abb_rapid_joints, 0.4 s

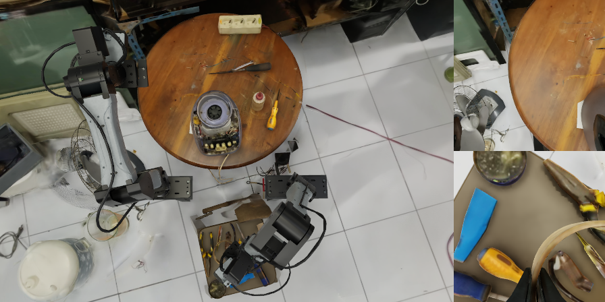R joints 141 119 38 13 3 5, -257 -12 -108, -27 27 -92, 70 71 1, 6. L joints 12 78 99 -83 6 10, 284 272 306, 48 0 -88, 0 -100 0, 98. Camera -89 2 1104, 19 0 -98, -1 -100 0
T_ROB_R: MoveAbsJ [141.1,119.0,37.7,13.3,2.6,5.1], vmax, fine, tool0;
T_ROB_R: g_MoveTo 6.2;
T_ROB_L: MoveAbsJ [11.8,78.1,99.3,-83.1,5.8,10.4], vmax, fine, tool0;
T_ROB_L: g_MoveTo 98.0;

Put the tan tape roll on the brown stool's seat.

T_ROB_R: MoveAbsJ [146.9,132.7,42.8,28.2,3.0,5.2], vmax, fine, tool0;
T_ROB_R: g_MoveTo 0.0;
T_ROB_L: g_MoveTo 97.7;
